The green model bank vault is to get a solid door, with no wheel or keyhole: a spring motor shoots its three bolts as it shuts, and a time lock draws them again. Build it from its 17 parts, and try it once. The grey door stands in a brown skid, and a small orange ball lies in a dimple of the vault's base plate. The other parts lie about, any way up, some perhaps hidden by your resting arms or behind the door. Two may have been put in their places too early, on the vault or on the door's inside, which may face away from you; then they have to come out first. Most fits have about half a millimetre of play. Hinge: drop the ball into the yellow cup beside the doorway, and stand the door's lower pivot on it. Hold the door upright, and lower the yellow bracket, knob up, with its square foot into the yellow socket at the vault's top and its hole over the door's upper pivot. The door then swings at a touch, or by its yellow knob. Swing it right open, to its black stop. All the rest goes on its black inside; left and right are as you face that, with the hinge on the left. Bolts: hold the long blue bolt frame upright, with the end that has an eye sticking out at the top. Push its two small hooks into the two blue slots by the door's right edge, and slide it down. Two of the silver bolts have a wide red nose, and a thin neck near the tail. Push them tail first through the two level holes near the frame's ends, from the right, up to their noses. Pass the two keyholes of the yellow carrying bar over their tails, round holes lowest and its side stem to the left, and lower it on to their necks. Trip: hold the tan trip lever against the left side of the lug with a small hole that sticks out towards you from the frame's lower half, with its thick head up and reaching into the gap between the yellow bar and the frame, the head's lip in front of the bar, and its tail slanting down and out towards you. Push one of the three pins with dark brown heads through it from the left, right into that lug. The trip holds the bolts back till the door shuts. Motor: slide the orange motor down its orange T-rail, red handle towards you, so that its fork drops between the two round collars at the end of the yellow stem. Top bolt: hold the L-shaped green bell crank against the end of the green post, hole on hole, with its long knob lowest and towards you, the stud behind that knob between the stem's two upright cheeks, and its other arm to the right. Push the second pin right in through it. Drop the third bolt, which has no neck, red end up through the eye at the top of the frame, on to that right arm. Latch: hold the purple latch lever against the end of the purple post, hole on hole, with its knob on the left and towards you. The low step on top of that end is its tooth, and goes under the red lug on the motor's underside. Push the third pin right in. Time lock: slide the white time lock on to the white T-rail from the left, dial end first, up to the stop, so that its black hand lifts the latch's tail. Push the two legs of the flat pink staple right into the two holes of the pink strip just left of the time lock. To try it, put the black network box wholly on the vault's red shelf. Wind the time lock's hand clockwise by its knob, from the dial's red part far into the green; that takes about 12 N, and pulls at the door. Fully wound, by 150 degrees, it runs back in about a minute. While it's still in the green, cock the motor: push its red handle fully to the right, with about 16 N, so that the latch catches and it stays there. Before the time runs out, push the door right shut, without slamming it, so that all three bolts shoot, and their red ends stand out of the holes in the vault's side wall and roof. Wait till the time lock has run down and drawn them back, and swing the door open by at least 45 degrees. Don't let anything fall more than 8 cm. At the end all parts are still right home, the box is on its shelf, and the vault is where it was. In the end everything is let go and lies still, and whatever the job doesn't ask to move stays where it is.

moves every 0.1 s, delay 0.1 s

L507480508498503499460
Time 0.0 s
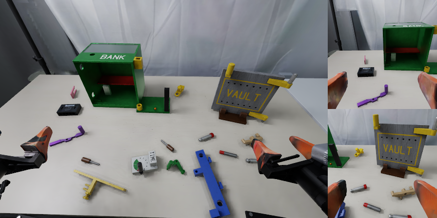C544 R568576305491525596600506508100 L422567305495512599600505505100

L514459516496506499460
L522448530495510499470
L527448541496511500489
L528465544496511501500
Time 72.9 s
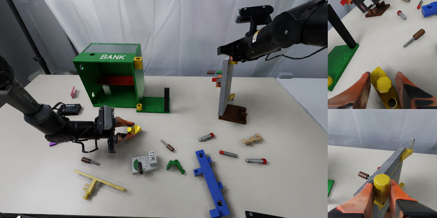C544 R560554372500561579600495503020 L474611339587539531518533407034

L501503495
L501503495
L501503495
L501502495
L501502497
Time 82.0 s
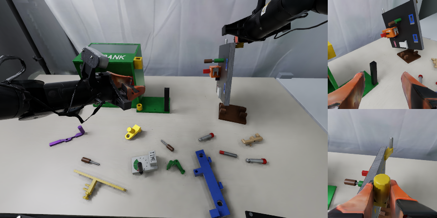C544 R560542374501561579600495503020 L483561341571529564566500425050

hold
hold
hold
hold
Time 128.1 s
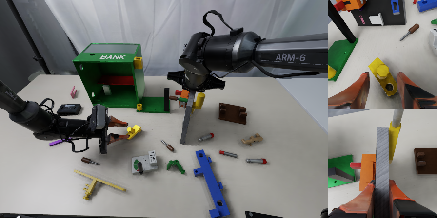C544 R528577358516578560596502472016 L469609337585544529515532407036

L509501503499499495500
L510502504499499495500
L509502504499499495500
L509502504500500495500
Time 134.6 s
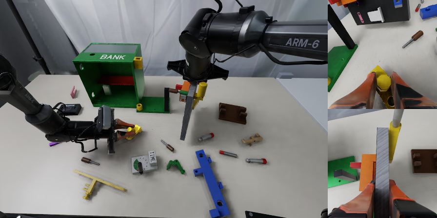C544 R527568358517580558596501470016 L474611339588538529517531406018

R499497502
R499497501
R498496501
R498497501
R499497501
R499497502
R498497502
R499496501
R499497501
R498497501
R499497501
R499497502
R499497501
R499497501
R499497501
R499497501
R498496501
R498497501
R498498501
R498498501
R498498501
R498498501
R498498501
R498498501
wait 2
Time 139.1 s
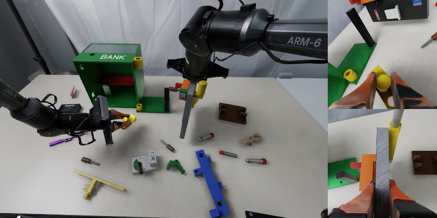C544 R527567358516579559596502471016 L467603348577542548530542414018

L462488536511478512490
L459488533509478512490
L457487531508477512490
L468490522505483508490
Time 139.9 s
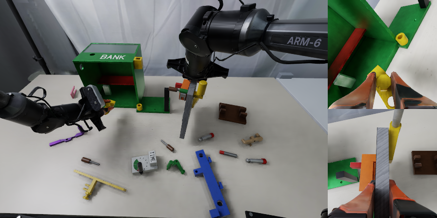C544 R527567358516579559596502471016 L446599363541549577546562437018

L459488511501481508490
L466488509501485506490
L463489505500483506490
L459488502498481506490
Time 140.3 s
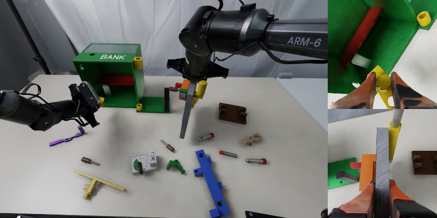C544 R527567358516579559596502471016 L436598365524552582551565444018

L466489502499484505490
R501500493500497500490 L464491497497483504490
R500500486500495500490 L462491493495481503490
R501500477501492499490 L461492486491479501490
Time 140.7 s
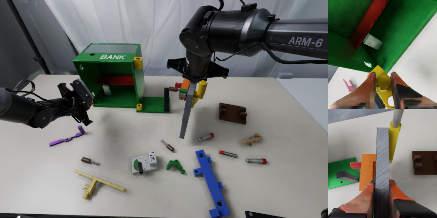C544 R527567357515579559596503472016 L425597364506556582557566451018

R503500471501489499490 L463494480488478499490
R501500467501487498490 L475496475486481493490
R499500466501485498490 L486495473486484489490
R495500466502483498490 L502492475488488484490
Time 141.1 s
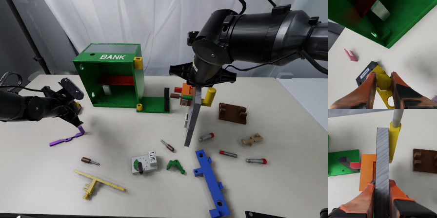C544 R527566348508578562599503484016 L417597356492568573567558454018

R493500467502481499490 L512489478489490482490
R494501478501487499490 L512489487494494485490
R490501481501486499490 L523485491497500482490
R486502479501483500490 L532480493499503479490
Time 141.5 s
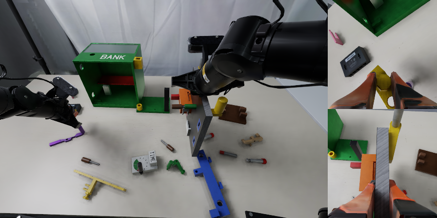C544 R525564339497576565600501503016 L420597348498578562581538455018

R481502479502480500490 L539473496501505477490
R477502481502478500490 L541469498503505476490
R481502488501483501490 L531473501504505482490
R481501493500484501490 L529470503505505483490
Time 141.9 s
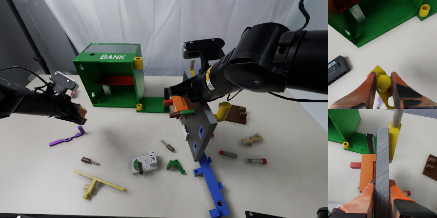C544 R521564334485575565598500522016 L431592346517577561585520451018

R482501497500485501490 L528468505506505485490
R483501499501485501490 L528467505507505485490
R488500500501490502490 L521473504506504489490
R489500502500492502490 L517475505506505491490
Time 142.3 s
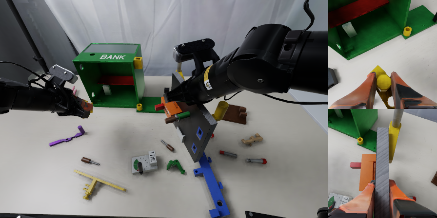C544 R515564332474575561592498540016 L438585347531570564586509449018

R489501503500493502490 L515476506506504491490
R489501504499493502490 L516476506506504491490
R488500505500494502490 L514477506505504492490
R488499506500495503490 L512478505505503493490
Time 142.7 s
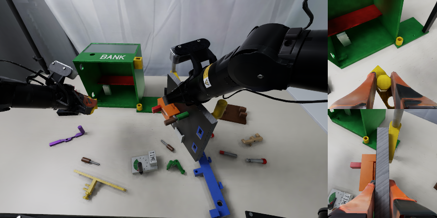C544 R514564332471576559588497547016 L442581348538566565585504447018

R489498506500496503490 L511479505505503494490
R490498506500496504490 L510480504505503494490
R490498505500496504490 L510479504505503494490
R490498505500496504490 L510480504505503494490
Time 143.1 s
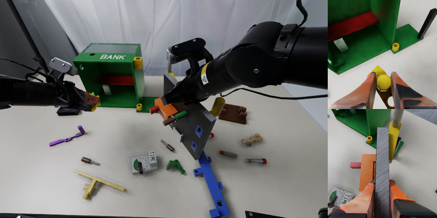C544 R513564333469576557586497551016 L444579348541564565584502446018

R491497505500498504490 L508482504504502495490
R492497505501499504490 L506484503504502496490
R493497505501500504490 L504486503503502497490
R493498504500500504490 L504486502503502497490
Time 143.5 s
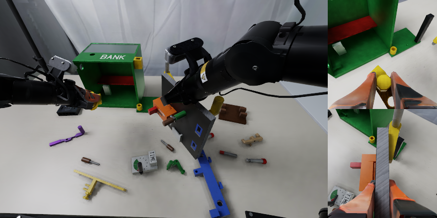C544 R512564333467576556584497554016 L445578349543562566584501445018

R494498504500500504490 L504487502503501497490
R494498504500500504490 L504487502503501498490
R494498504500501504490 L504488502503501498490
R494498504500501505490 L504488502503501498490
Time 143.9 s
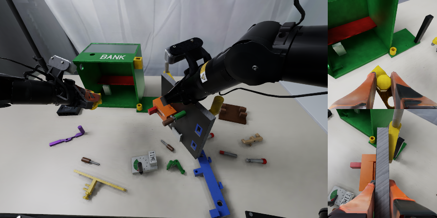C544 R512564333467576556584497554016 L445578349543561566583500445018

R494498504500501505490 L503488502503501498490
R494498504500501504490 L503488502503501498490
R494498504500501504490 L503487502503501498490
R494498504500501504490 L503488502503501498490
R494498504500501504490 L503488502503501498490
R494498504500501504490 L503488502503501498490
R494498504500501504490 L504488502503501498490
R486497511500493504490 L504488502503501498490
R478496518501486503490 L504489502503502498490
R473495524501480500490 L503490502502501498490
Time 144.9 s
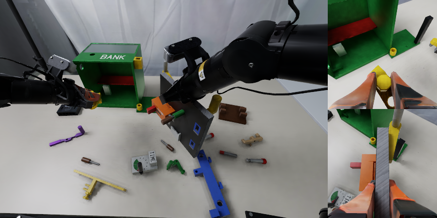C544 R509565336463576553581498558016 L445577349543561566584500445018

R471494526501478500490 L503490502502501498490
R480495518501485500490 L503491502502501498490
R485497516500487500490 L503491501
R487499514498489500490 L503491501
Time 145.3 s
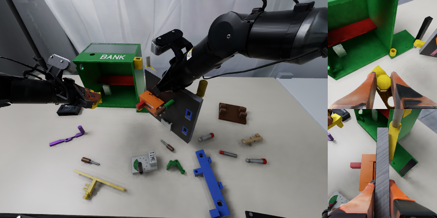C544 R501563343454576546568496573016 L445577349543561567583501445018

R488500515498489499490 L503491501
R490499510498492500490 L503491501
R492498508498494501490 L503491501
R493498507498494501490 L503491501
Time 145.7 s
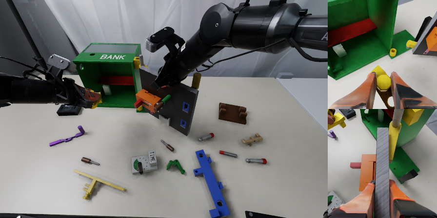C544 R498564349452578541559495580016 L445577349543561567583501445018

R493498506498495502490 L503491501
R494498505498495502490 L502493501
R494498505498496502490 L501496501
R494498504498496502490 L501498501
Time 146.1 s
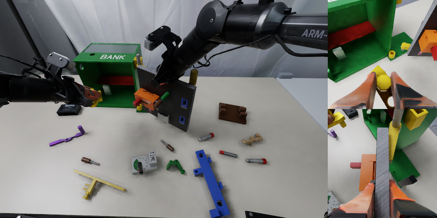C544 R497565352450578538556495583016 L446575349545559567583501444018

R494498504498496502490
R496498501498497502490
R497497499498498502490
R498497497498499502490
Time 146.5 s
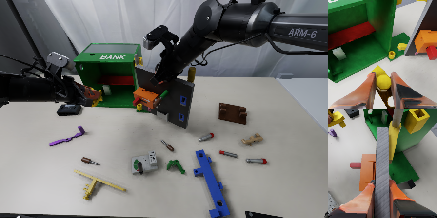C544 R496565354450579536552495585016 L446575349545559567583501444018

R498497496498499503490
R498496496498500503490
R498497496498500503490
R498497496497500503490
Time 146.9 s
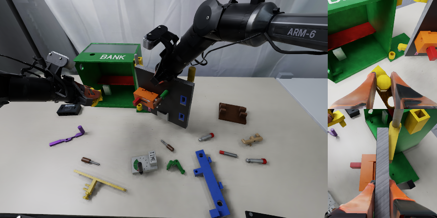C544 R496565354450579536552494585016 L446575349545559567583500444018

R498497496498500503490
R498497496498500503490
R498497496498500503490
R498497496498500503490
R498497496498500503490
R498497496498500502490
R499498497
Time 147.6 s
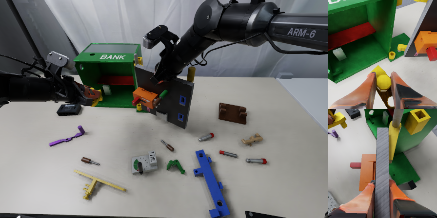C544 R495565354448578535552496585016 L446575349545559567583500444018

R500498497
R500498498
R500498499
R500498499
R500498499
R500498499
R500498499
R500498499
R500498499
R500498499
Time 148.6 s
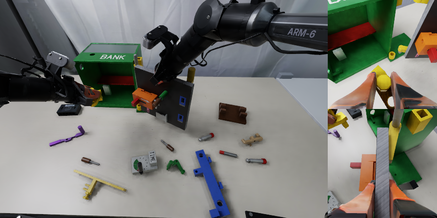C544 R495565353448578534552497585016 L446575349545559567583500444018

R500498500
R500498500
R499499504500498500490
R498500508499496500490
R497501512499494500490
R497505513499494499490
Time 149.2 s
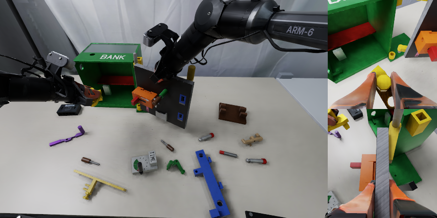C544 R495564354447578533550498587016 L446575349545559567583500444018

R498507512498494498490
R498507510498494498490
R498506507498495499490
R496506504498496499490
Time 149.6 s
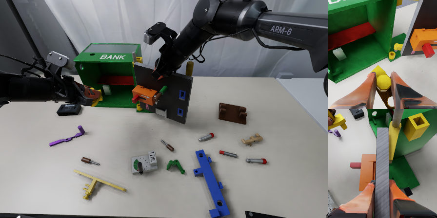C544 R495565359446579529545498589016 L446575349545559567583500444018

R493507503498497499490
R493507502
R493508503
R494507500
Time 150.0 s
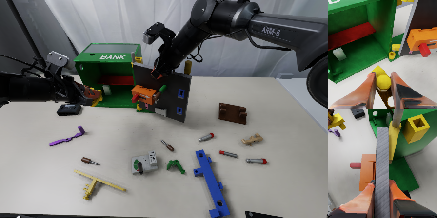C544 R494566361446579527543499590016 L446575349545559567583500444018

R495505499
R496504497
R496503497
R496503497
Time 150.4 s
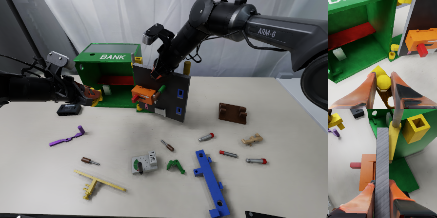C544 R493566362446580527543499590016 L446575349545559567583500444018

R496503497
R496504497
R497504497
R496504497
R496504496
R496504496
R496504497
R497504497
R495506495500499500490
R494507494
R494507495
R495504495
R496502496
R497501497
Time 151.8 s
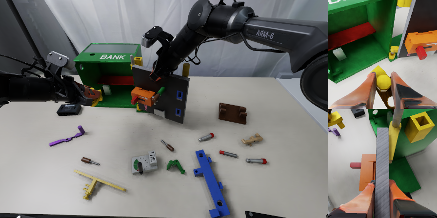C544 R493568361446580527543499590016 L446575349545559567583500444018

R497501497
R497501497
R497501497
R497501497
R497501497
R497501497
R497501497
R498500498
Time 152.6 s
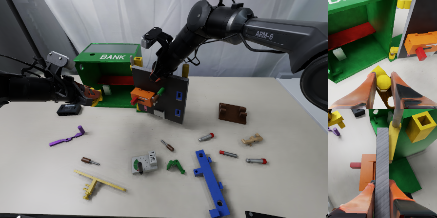C544 R492569361446580526543499590016 L446575349545559567583500444018

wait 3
R501498501
R502497502
R503498502
R504498503
R504498503
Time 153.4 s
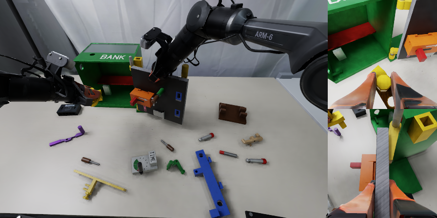C544 R492569360445580526542499591016 L446575349545559567583500444018

R504498503
R503498503
R503498502
R502499502
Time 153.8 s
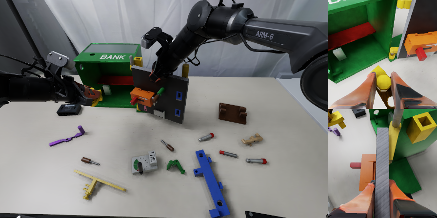C544 R492568361445579527542499591016 L446575349545559567583500444018

R502500501
R502500501
hold
R502499501
R502499501
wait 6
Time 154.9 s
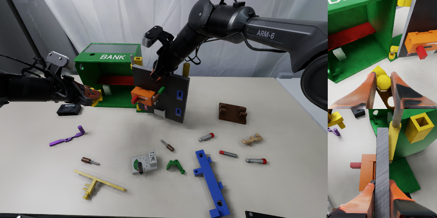C544 R493568361445579527542499591016 L446575349545559567583500444018

hold
R498502499
R497503497
R497504497
R497506497
R497507497
R497507498
R497506498
R497505497
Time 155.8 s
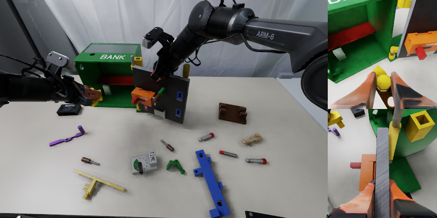C544 R493569361445579527543499590016 L446575349545559567583500444018

R497505497
R498505497
R498505497
R497505497
R497505497
R497505497
R497505497
R497505497
R497505497
R498505497
R499504498
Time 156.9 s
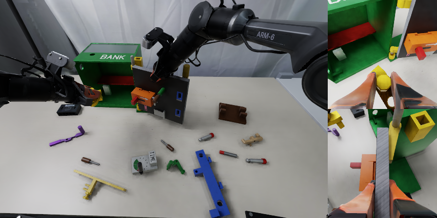C544 R493569361445579527543499590016 L446575349545559567583500444018

R499504499
R500504499
R500504499
R500504499
R500504499
R500504499
R500503499
R500503499
R500503499
R500503499
R500502498
R500500497
R500500497
R500500498
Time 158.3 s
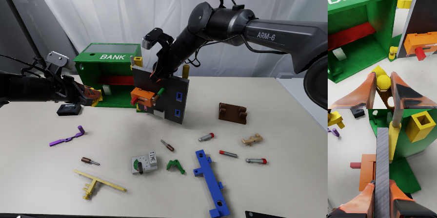C544 R492569361445579527543498590016 L446575349545559567583500444018

R500500498
R500500498
R501500498
R501500498
hold
R501498499
R500497499
R500497499
R501498500
R501498500
R501497500
R501499502
R503500504
R502501504
R502501504
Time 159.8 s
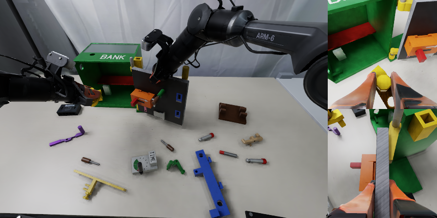C544 R492570360445579527542498591016 L446575349545559567583500444018

R503501504
R501500502
R500499500
hold
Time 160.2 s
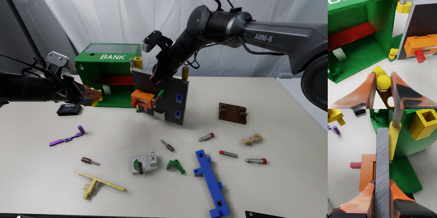C544 R492571360446580527542498591016 L446575349545559567583500444018

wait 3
R501500502499501501490
R503502504
R503502504
R503504504
R502506503
R502505503
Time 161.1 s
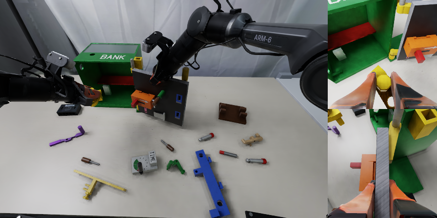C544 R492571361445579526542499591016 L446575349545559567583500444018

R502504503
R502502503
R502501503
R502501503
R502501503
R502501503
R502501503
R502501503
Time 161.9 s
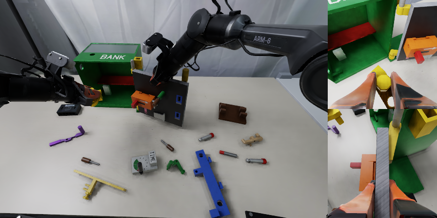C544 R492572361445579526542499591016 L446575349545559567583500444018

R501501502
R501501502
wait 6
L509482513503505500490
L518463526507509500490
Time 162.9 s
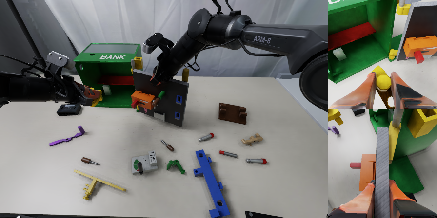C544 R493572361445579526543500590016 L446574350545558567583501444018

L528452534507512500490
L534453534504513500490
L538457533500514500490
L539460533497514501490
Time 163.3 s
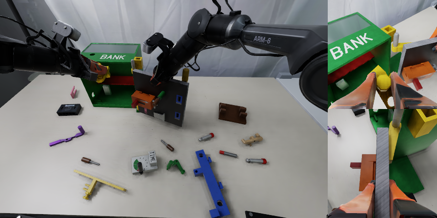C544 R493572361445579526543500590016 L457555363556551565573507432018

L541467532494512503490
L541472530491510505490
L535484527489505507490
L526493522489501508490
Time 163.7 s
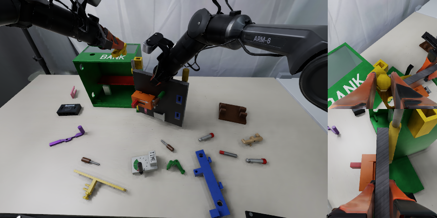C544 R493572361445579526543500590016 L471542374562557553562505422018

L519500519490498508490
L510503513493497505490
L506508510494496505490
L506511509495496505490
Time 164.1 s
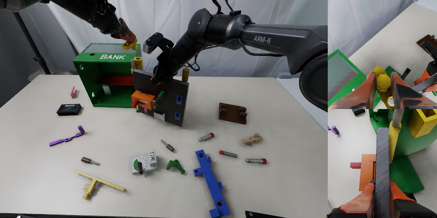C544 R493572361445579526543500590016 L477542378558566548562502422018

L506511510495496505490
L506510509496496504490
L504508507497497503490
L501508505499498502490
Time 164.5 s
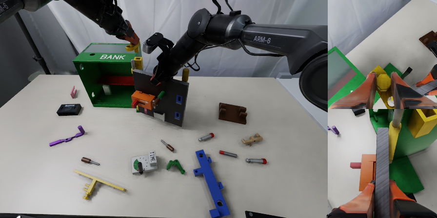C544 R493572361445579526543500590016 L479545381553571546565501424018

L499509504
L499510504
L499510504
L500505505
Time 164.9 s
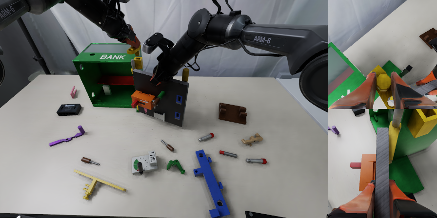C544 R493572361445579526543500590016 L478549380552573544565499424018

L500500505503498500490
L500497505503499500490
L500496504503499500490
L500496504503499500490
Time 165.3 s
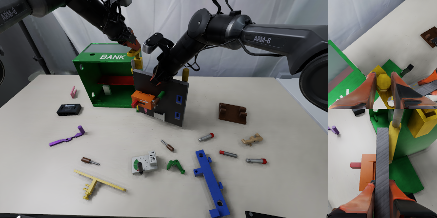C544 R493572361445579526543500590016 L478549381552573544565500424018

L500497504503499500490
L500497504503499500490
L500496504503499500490
L500497504503499500490
L500496504503499500490
L500496504503499500490
L500497504503499500490
L500496504503499500490
L500496504503499500490
L500496504503499500490
L500496504503499500490
L500496504503499500490
L500497504
L500498503
L499498501
hold
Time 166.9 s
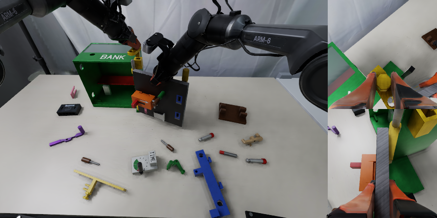C544 R493572361445579526543500590016 L479549381552572546566501425018

hold
hold
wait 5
L499504500501498499490
L499506499502497499490
